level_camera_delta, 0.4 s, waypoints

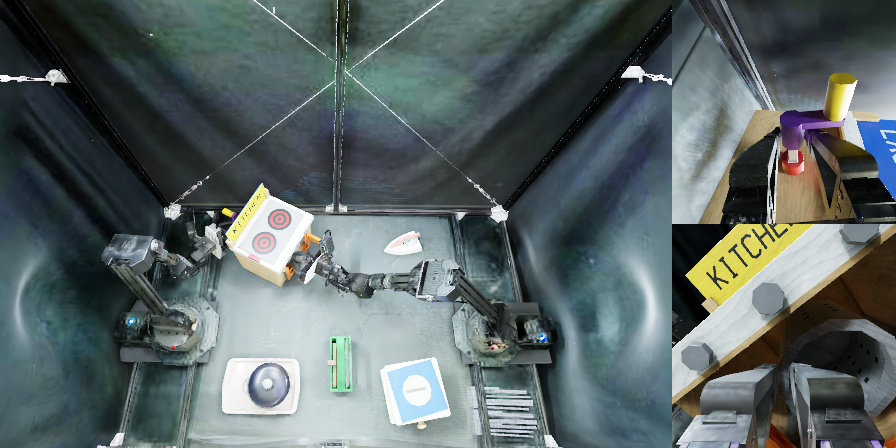R -143 1118 436, -90 2 43, 35 62 70, 8. L -309 1143 552, 59 21 78, 12 -98 18, 21. Camera 1231, 1 90 44, 100 -1 0

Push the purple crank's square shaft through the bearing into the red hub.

R500500500500500500492 L507500496505500497479
